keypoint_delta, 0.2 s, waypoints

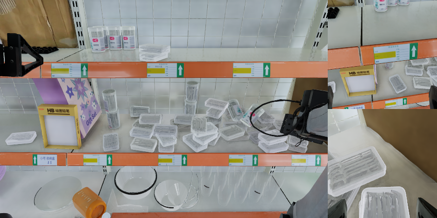R 477 374 577, 48 50 72, 83 1 -55, 69. L -291 88 383, 14 33 93, 99 0 -15, 97. Camera 438, 0 46 89, 100 0 0

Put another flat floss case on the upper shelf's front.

R498513494499510494493509500 L501500500504499500495500501
